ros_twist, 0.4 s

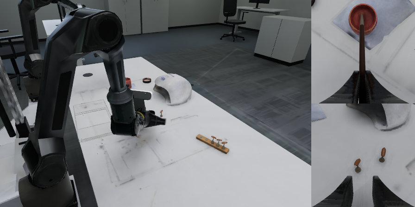R 328 -107 48, 60 65 -46, 73 -68 0, 22. L 339 325 118, 17 -25 -95, -82 -57 1, 6. Camera 58 -661 458, 42 76 -50, 88 -48 0

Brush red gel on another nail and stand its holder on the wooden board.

right_twist: {linear: {x: -0.004, y: 0.017, z: -0.012}, angular: {x: 0.01, y: 0.02, z: 0.03}}
right_gripper: {position: 0.023}
left_twist: {linear: {x: 0.000, y: -0.001, z: -0.012}, angular: {x: 0.00, y: 0.00, z: 0.00}}
left_gripper: {position: 0.000}
